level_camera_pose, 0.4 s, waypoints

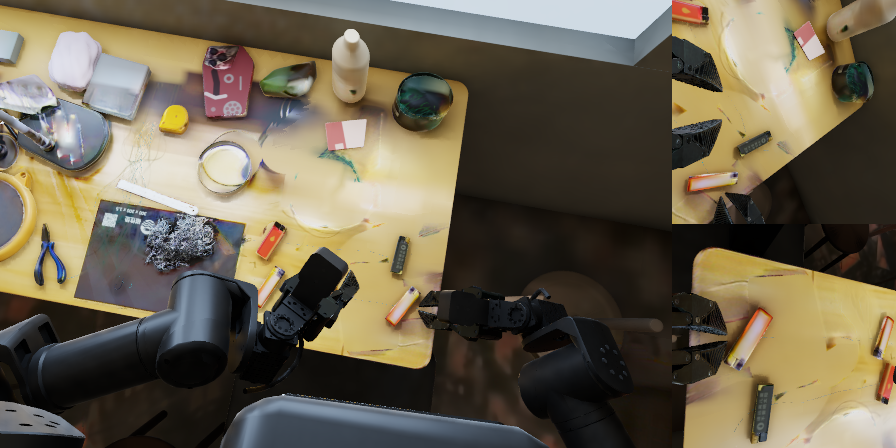R 170 907 13, -50 86 7, 14 0 99, 8. L 6 802 79, 37 79 48, 80 -1 -60, 32. Camera 928, 0 98 19, 100 0 0
R542727253450586507514500599008 L502700270537579548580499440032

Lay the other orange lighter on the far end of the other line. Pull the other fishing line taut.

R550712252448586503507500600014 L493694278536579550581500442033
